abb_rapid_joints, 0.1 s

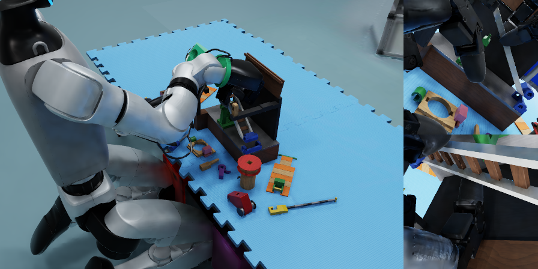R joints -48 -10 46 21 -57 58 30, 387 -43 128, -1 4 -100, 100 9 0, 32, tips 5 66 126, 2 107 119, -42 46 51. L joints -8 24 -59 13 13 -3 55, 258 -21 69, 29 -84 -46, -78 6 -62, 51, tips -8 -57 130, -9 -116 125, -46 -48 60. Camera -94 -681 655, 41 67 -62, 85 -53 0
T_ROB_R: MoveAbsJ [-48.0,-10.2,45.8,21.4,-57.1,58.4,30.1], vmax, fine, tool0;
T_ROB_R: g_MoveTo 32.4;
T_ROB_R: Set_thumb [5.5,66.0,126.2];
T_ROB_R: Set_index [2.2,107.2,119.5];
T_ROB_R: Set_middle [-42.2,45.9,50.9];
T_ROB_L: MoveAbsJ [-8.5,24.3,-58.8,12.7,12.9,-3.4,54.6], vmax, fine, tool0;
T_ROB_L: g_MoveTo 50.6;
T_ROB_L: Set_thumb [-7.7,-57.0,130.3];
T_ROB_L: Set_index [-9.0,-115.9,125.3];
T_ROB_L: Set_middle [-46.1,-47.8,60.0];

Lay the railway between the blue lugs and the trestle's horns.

T_ROB_R: MoveAbsJ [-46.9,-9.3,44.8,23.1,-55.9,57.0,27.9], vmax, fine, tool0;
T_ROB_R: g_MoveTo 0.0;
T_ROB_R: Set_index [2.1,107.5,119.5];
T_ROB_L: g_MoveTo 56.8;
T_ROB_L: Set_thumb [-7.6,-57.7,130.3];
T_ROB_L: Set_index [-8.9,-115.4,125.2];
